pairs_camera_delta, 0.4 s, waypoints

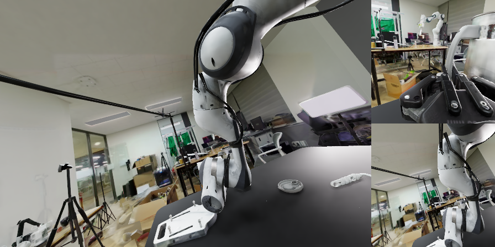R 224 276 674, 39 -1 92, 85 -38 -37, 11. Camera 330, -32 -92 21

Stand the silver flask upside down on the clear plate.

position x=-17 y=-51 z=+6 rotation rx=-0.9 ry=-0.4 rz=-0.2 grip=-11
